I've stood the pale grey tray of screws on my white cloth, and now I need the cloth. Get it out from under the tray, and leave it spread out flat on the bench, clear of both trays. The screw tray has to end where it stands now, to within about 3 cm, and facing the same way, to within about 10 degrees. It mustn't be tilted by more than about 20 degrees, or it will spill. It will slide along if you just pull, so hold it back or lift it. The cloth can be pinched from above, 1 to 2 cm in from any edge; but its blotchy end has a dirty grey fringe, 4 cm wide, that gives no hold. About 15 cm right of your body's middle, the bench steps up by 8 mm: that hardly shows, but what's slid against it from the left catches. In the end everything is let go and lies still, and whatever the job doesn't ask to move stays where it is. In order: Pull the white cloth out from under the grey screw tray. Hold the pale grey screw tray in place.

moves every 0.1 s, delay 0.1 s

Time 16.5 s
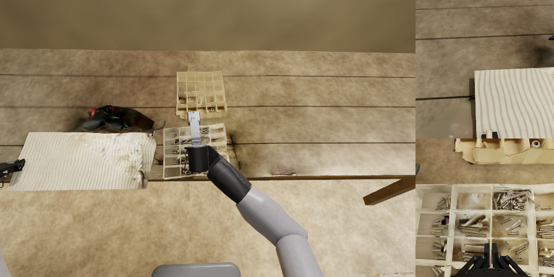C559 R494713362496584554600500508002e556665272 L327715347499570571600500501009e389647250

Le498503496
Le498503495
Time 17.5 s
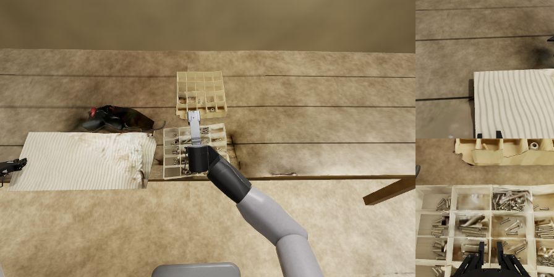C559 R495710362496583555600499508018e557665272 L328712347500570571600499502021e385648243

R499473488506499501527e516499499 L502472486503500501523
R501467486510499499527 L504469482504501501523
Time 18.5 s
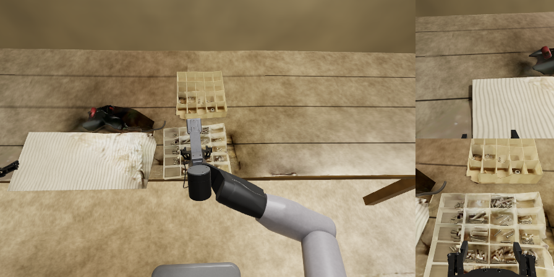C559 R495692351495569572600499508070e572658274 L331694336499563577600500501068e375643215

hold
hold
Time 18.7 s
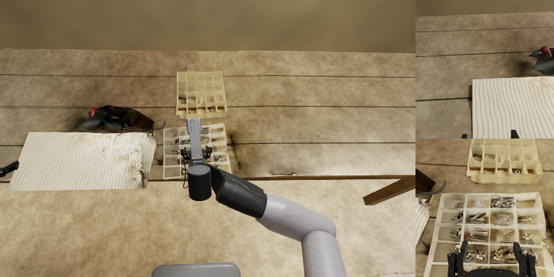C559 R495692351495569572600499508070e572658274 L331694336499563577600500501068e375643215

hold
hold
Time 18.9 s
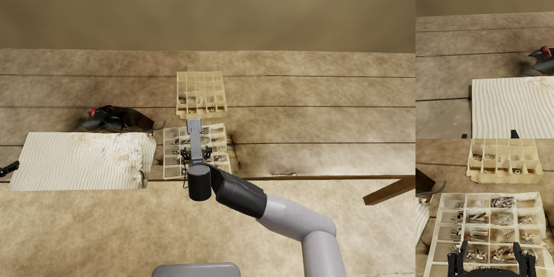C559 R495692351495569572600499508070e572658274 L331694336499563577600500501068e375643215

hold
hold
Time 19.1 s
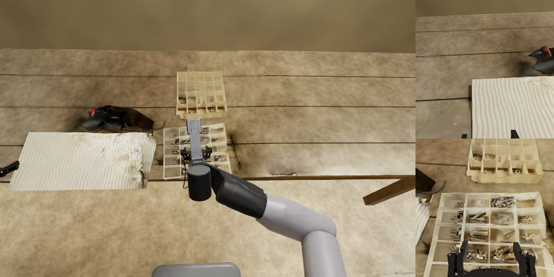C559 R495692351495569572600499508070e572658274 L331694336499563577600500501068e375643215

hold
hold
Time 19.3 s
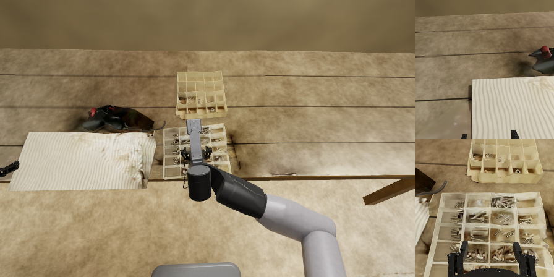C559 R495692351495569572600499508070e572658274 L331694336499563577600500501068e375643215

hold
hold
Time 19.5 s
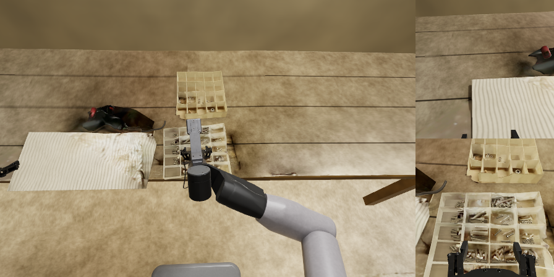C559 R495692351495569572600499508070e572658274 L331694336499563577600500501068e375643215

hold
hold
